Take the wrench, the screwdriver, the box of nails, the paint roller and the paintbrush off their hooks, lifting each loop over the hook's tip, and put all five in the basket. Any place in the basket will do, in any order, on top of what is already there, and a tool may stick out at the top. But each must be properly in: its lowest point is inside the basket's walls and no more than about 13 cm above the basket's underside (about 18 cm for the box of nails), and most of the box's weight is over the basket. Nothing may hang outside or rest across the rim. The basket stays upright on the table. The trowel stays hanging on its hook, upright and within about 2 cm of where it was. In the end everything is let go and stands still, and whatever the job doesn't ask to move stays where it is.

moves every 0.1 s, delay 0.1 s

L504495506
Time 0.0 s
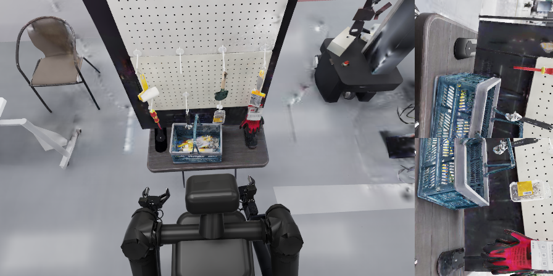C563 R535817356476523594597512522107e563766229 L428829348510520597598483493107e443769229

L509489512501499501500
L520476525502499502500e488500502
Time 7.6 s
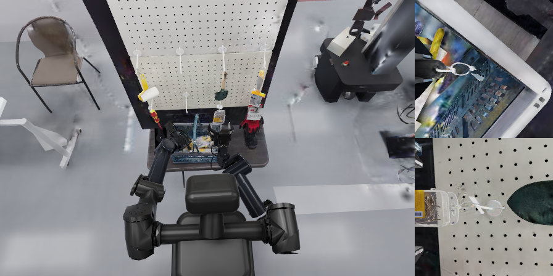C563 R511775414495512599600505504089e560779288 L460841418507591540580471553021e435763320

L502500500
L502500500
L502500500
hold
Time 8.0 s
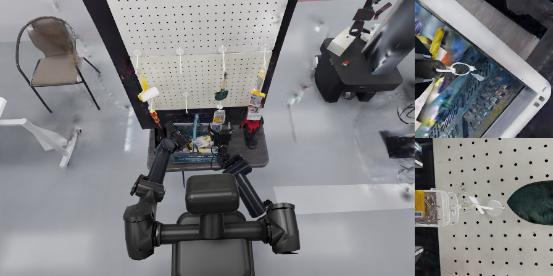C563 R511775414495512599600505504089e560779288 L460841418507591540580471553021e436763320

hold
hold
R501502511 L500500500500500500520
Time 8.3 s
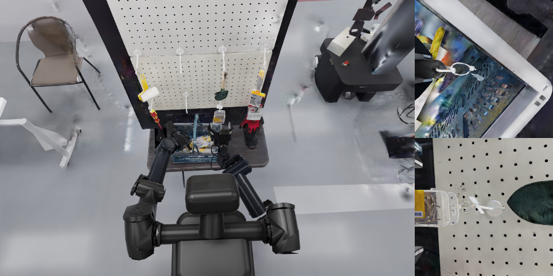C563 R511775414495512599600505504089e560779288 L461841418507591540580471553021e436763320

R502504522 L500500500500500500520
R502503530e506492530 L500500500500500500516
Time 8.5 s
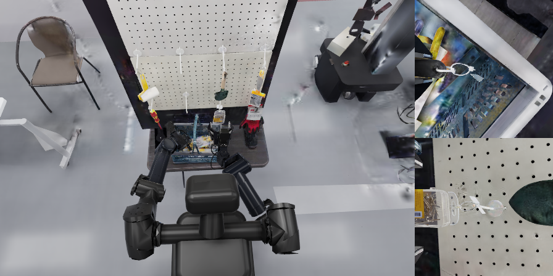C563 R511776416495512599600505504089e560779290 L461841418507591540580471553029e436763320

R501503533e508489535 L500500499500500500505
R501500526500500498492
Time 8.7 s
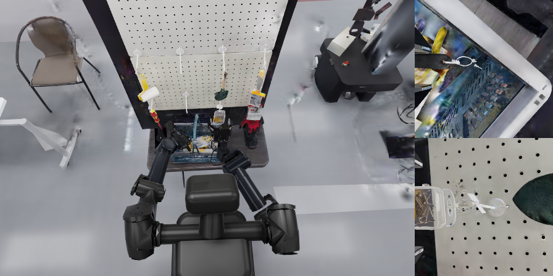C563 R512777423495512599600506504089e560777296 L461841418507591540580471552039e436763320

R499500517500500499492 Le493497502
R499501508500500500460 L500493498502501501500e487502495
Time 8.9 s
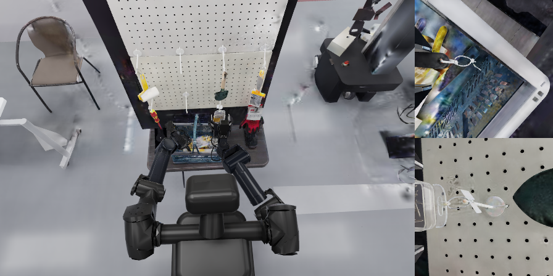C563 R512777427496512599600505504085e561776300 L461841418508591540579470553040e435763320

R499500502500500500460e516494511 L497483500506503505500
R499499500500500500460e520493512 L505464499513505505500
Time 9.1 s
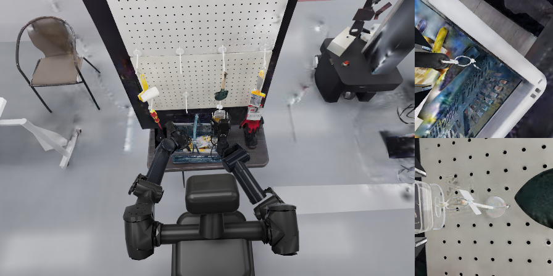C563 R511778428496513599600506503066e561775302 L461838418506590542581471551040e433764319

R500499501501499498460 L507451495518508507500
R499495500500499500460 L499446491520509508500
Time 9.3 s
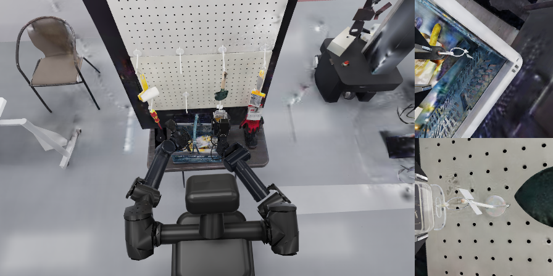C563 R512778428496512599600505503061e565774305 L461829419503585552585470544040e429766314

R499490499500499500460 L491448487521509509500
R501488493e517495505 L480453484520509509509
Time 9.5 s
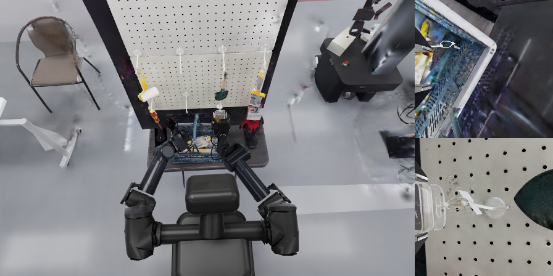C563 R511777428495513599600505504061e565773305 L460816418501576565589470534040e423769308

R503490488e522495503 L476457481518509508509
R501492484 L476466483515507506509
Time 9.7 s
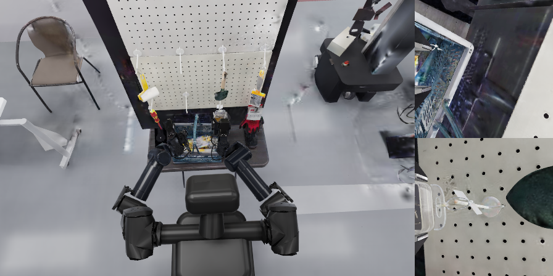C563 R512775427496513599600505504061e568773305 L455805416500566576593473524045e415769301

R499495480 L480474485512506505505
R499500480 L488486488507504503500
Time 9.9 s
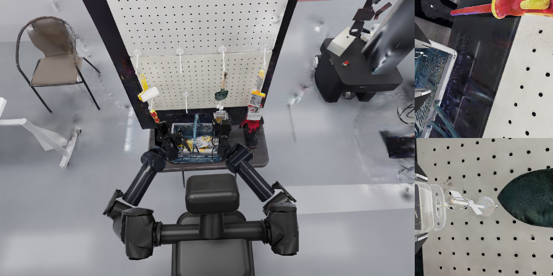C563 R512773423495512599600505504061e571773304 L450798414500557582595475517050e407768296

R499500483 L493493491504503501500
R499501490e510497500 L500499494
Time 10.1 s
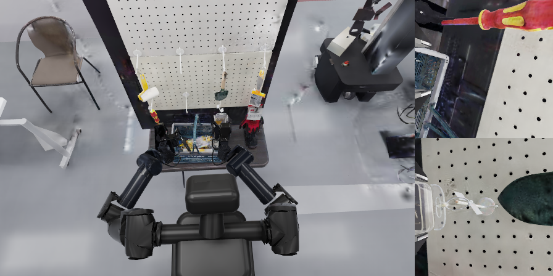C563 R512772420495512599600505504061e572773302 L447794412501552585596477513051e403766293

R500502496e508496503 L502502496
L505503496
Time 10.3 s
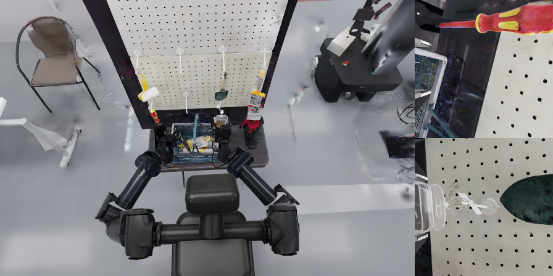C563 R512773418495512599600505504061e574773301 L446794412501551586597478512051e402766292

L505503496
L504503496
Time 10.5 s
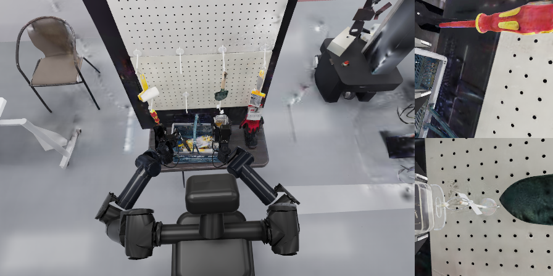C563 R512773418495512599600505504061e574773302 L446794412501551586597478512051e402766292

L504503497
L504503497
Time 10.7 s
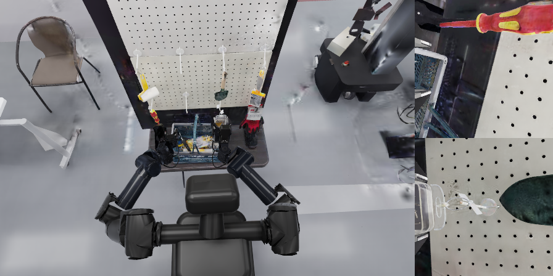C563 R512773418495512599600505505061e574773302 L447794411501551586597477512051e402766292

L502502498
hold
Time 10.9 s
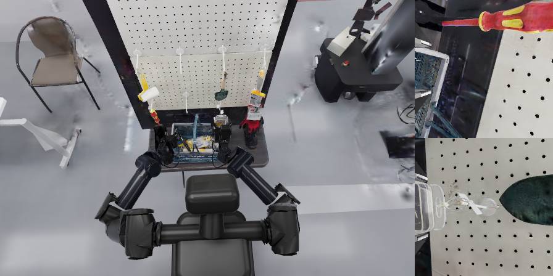C563 R512773418495512599600505504061e575773302 L447794411502552586597477512051e402766292

hold
hold
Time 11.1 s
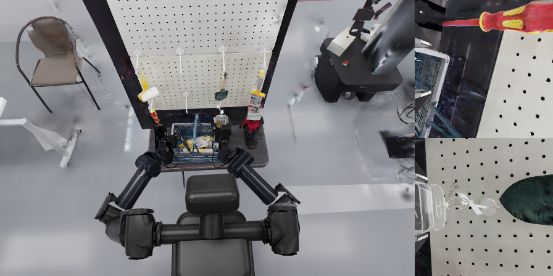C563 R512773418495512599600505504061e575773302 L447794411502552586597477512051e402766291

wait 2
R497507499497500501490 L495493498503501502500
R494514497494499502490 L490485497506502503500
R487530496488498504490 L477472495513505506507
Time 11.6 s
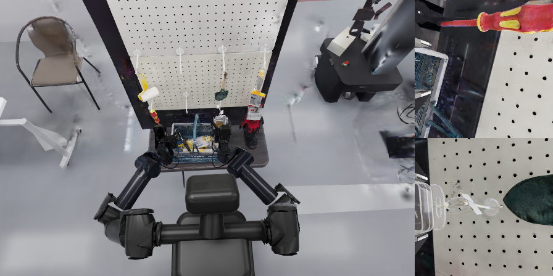C563 R511775418494515599600506505061e574773302 L447792410502549587597478510051e400765290

R482544496482497505490 L467461494519507509507
R476551498479496506490 L462464495519507510506
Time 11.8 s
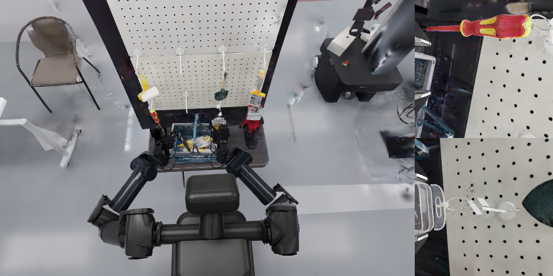C563 R508782417492526596599509506061e572773302 L442785410504539592598482503055e395762286

R475549503479496506490e484495518 L463469499519508510500
R474549505478496506490e484491524 L468477502516506509500
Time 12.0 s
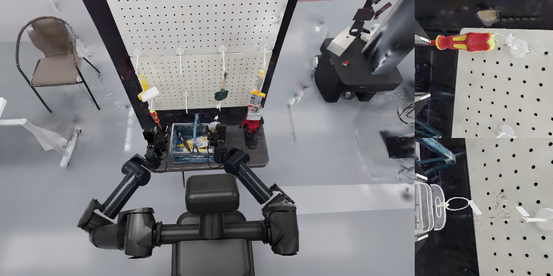C563 R503793416488540591599515507061e568773304 L435776409508525597599489494058e389757282

R475548507479495505490 L472486504512504507500
R477547505480495506490 L482492504508503504500
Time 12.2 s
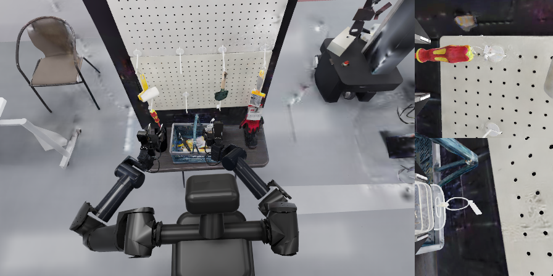C563 R498804416483554582598520507061e564771309 L430772409511514598599496489059e385754279

R483546504481497505490 L486496503505501503500
R489543502483497504490 L493498501
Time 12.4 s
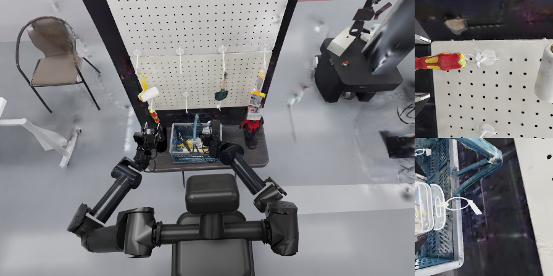C563 R493814417478565573597524507061e559769313 L426770410513510599599499487059e384753278

R492539501485497504490e491483525 L496500501
R497534500488498503490e495482523 L498499501
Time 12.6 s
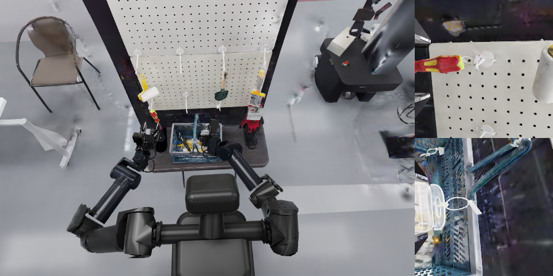C563 R490823417474573564596529506061e556767317 L426770410513509599599500487059e384752277

R499529501491498501490 L498499501
R498523500492498502490 L498499501
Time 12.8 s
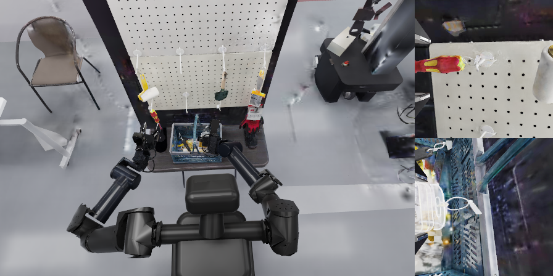C563 R490830417472577557595530505061e554763322 L426770410513509599599500487059e384752277

R496518499493499502490 L498499501
R498512499495499501490
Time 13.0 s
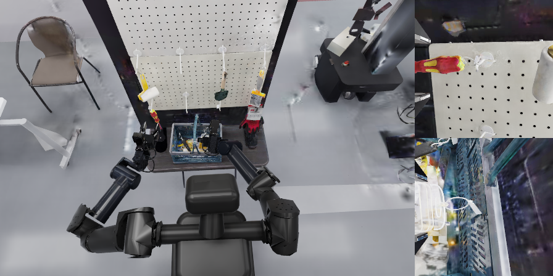C563 R489834417471580553595532504061e552761324 L425770410513509599599500487059e384752277

R498507499497499501490e499491509
R499504499e502495506
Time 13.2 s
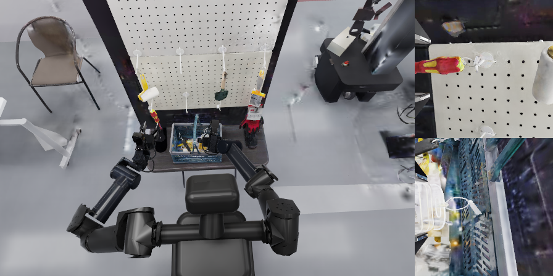C563 R489836416469581550594533504061e550759326 L425770410513509599599500487059e384752277

R502502500
hold
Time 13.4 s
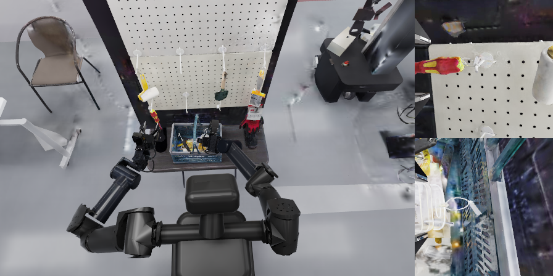C563 R489836417469581550594533504061e550758327 L425770410513509599599500487059e384752277

hold
hold
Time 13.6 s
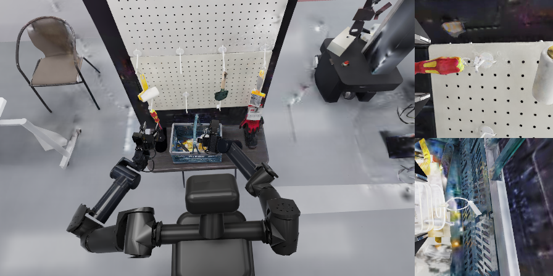C563 R489837417469581550594533504061e551758327 L425770410513509599599500487059e384752277

hold
R500501499500500500522 L500501513
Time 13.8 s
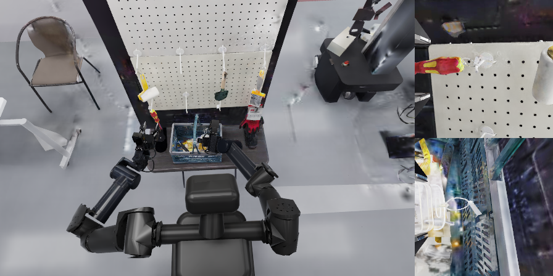C563 R489837417469581550594533504061e551758327 L425770410513509599599500487059e384753278

R500501499500500500522 L500501526
R500501499500500500519 L504500535
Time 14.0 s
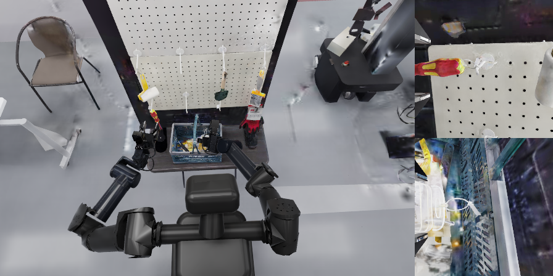C563 R489837416470581550594533504069e551758327 L424771413513509599599501487059e386754280

R499500500500500500506 L507499538
L507498529500500499489
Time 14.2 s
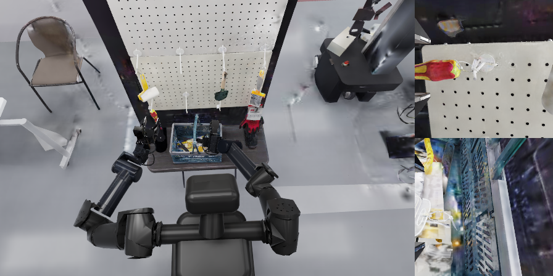C563 R489837416470581550594533504081e551758327 L425771420513509599599501487059e389756285

Re504496505 L506497519500500499489
R496491502503500499500e508498502 L503498509501500500460
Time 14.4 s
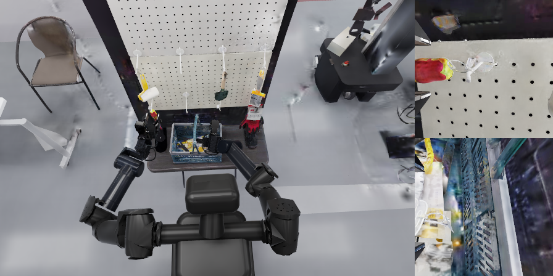C563 R488837416469581549594534504082e551758327 L425771425513509599599500487053e392758289

R497483504506500496500 L503500503501500500460
R492465500513502496500 L502500500500500499462
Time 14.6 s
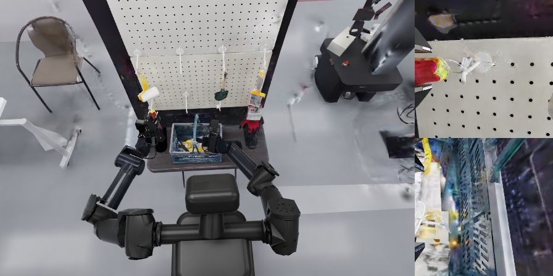C563 R489834417471580552595531504082e553758327 L425771427513509599599501487035e392758291

R493452497518503493500 L502500500500500499470
R507452483519502493492 L503496500500500500470
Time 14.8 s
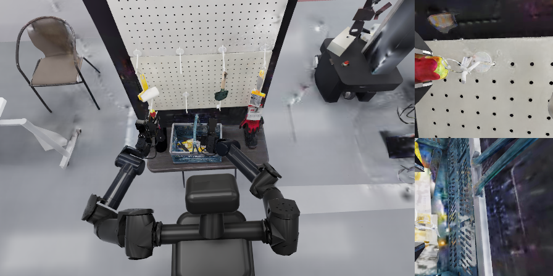C563 R489826418477575562597525505082e557761324 L426771427513509599599500487031e393758291

R522454474520502494492 L504492499500500500470
R535464467519502493487 L503492495
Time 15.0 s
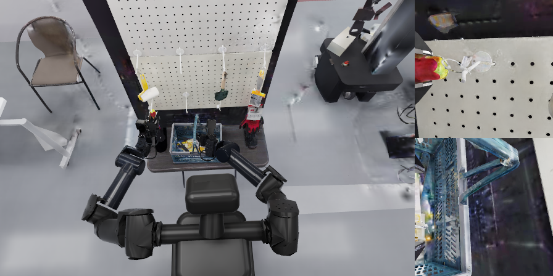C563 R492814416483565574598519506078e564764320 L426771427512509599599501488031e392758291

R534466464518501494491e552503471 L501495492
R534468465516501494488e548498474 L502497488
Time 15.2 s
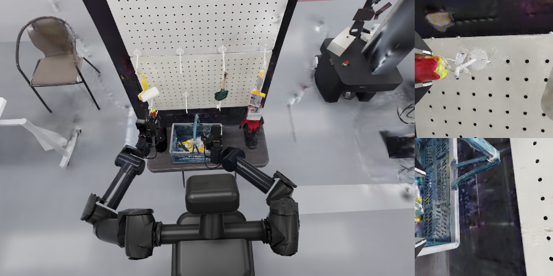C563 R501806411488553584599513507070e575766314 L427769426513509599599501487031e392757290

R533470467515501494492 L505495486
R525474474511501496492 L505494483
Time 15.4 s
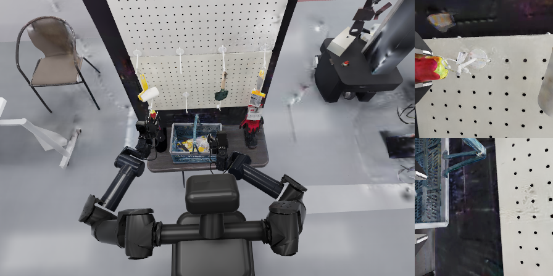C563 R510797406492541591600506506064e585765309 L427768423512509599599501488031e390757289

R519480481507501498500 L503496480
R511486489503500499500 L502499480
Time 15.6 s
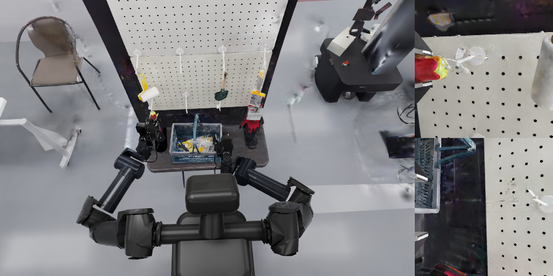C563 R515791402494533594600503505059e591764305 L428767420512508599599501488031e389756286

R506495492500499500500 L502500482e496500485
R501500495 L502500489e499502490
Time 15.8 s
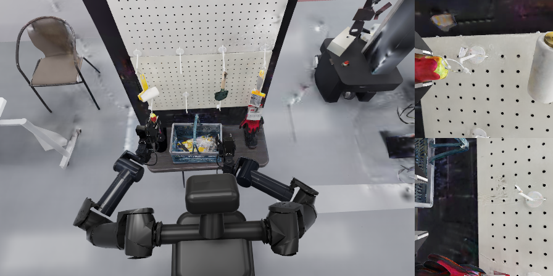C563 R518788401495530595600502505058e594763304 L428767416512508599599501487031e387755284

R499503496 L501501496
R498505496
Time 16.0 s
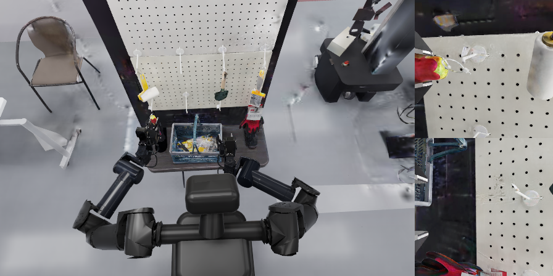C563 R518787401495530595600501505058e595762304 L429767415513509599599501487031e387755282

R498505497
R498505497
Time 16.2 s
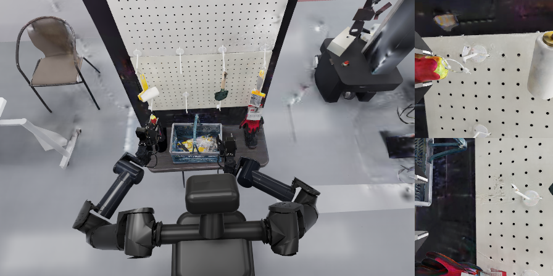C563 R519787400494530595600501505058e595762304 L429767415513509599599501487031e387756282

R497505497
R498504497
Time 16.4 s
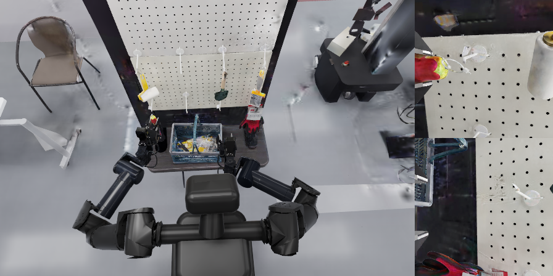C563 R518787400494531595600502505058e595762304 L429767415513509599599500487031e387756282

R499502498
hold
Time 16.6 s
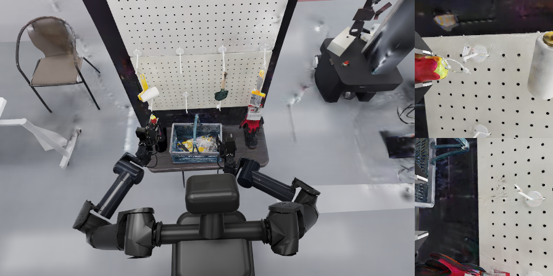C563 R518788400494531595600502506058e595762304 L429767415513509599599500487031e387756282

hold
hold
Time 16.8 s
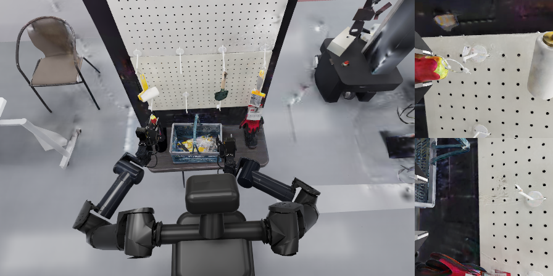C563 R518788400494531595600502506058e595762304 L429767415513509599599500487031e388756282

hold
R505493499502501499500 L506504500497499498490
R510485498503501499500 L512509500494497496490
R519467500504501499500 L526518500489494492490
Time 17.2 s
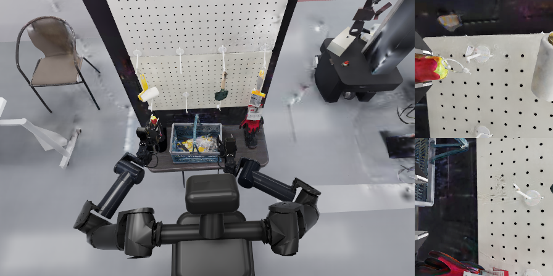C563 R519786399494530595600502505058e597761304 L430769415511512599599498489031e389757282

R526451503504501498500 L536527501484492489490
R527440509504500498500 L544529501482492487490
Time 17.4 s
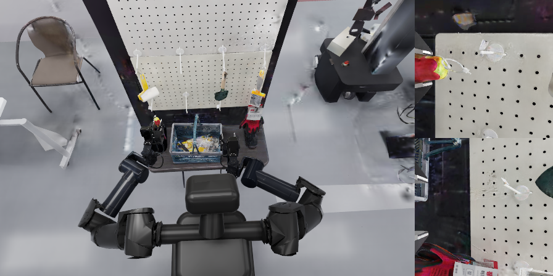C563 R523780399495528596600501505058e601758304 L434774415506521598600491496031e392760285

R525437512 L544527503482491486490
R525436513e516477508 L539529504482490486490
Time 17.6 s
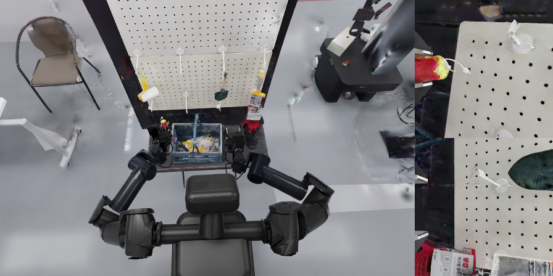C563 R529768401495528596600500505058e606753305 L442781415501534594598481505031e400765289

R525435514e513478508 L535530505482490486490
R525436514 L527531507481490486490
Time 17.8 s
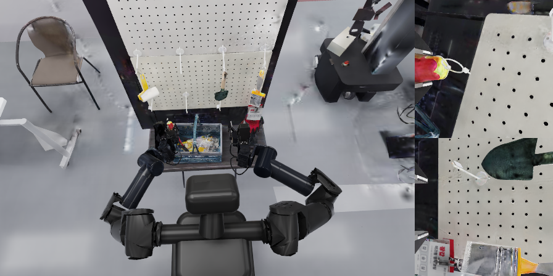C563 R533756403494528596600500506058e609748307 L449788415498546589595473516031e408769293

R526434514 L522530508481490487490
R526434513 L515528510481490487490
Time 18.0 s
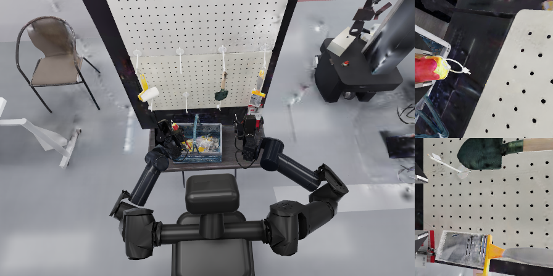C563 R538744406494528596600500506058e612742309 L454796416497559581590466528031e416771298

R527434513 L514529511481490486490
R527437514 L511529511481489487490
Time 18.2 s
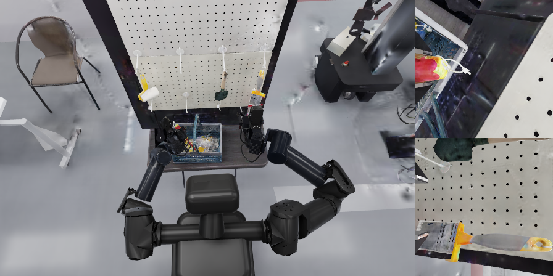C563 R542732409494527596600500506058e614736312 L457802418498570571584462539031e423772303

R526439513 L512530509481490487490
R521448511e500481512 L512533505482490487490
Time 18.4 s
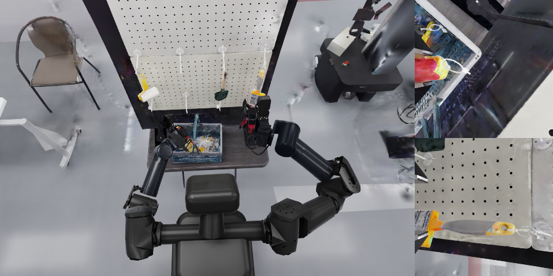C563 R547720411494527596600500506058e615731314 L459809419500579561576461551031e429771308

R518457509e498485511 L510536502482490488490
R511472506 L510537497484491489490e508487520
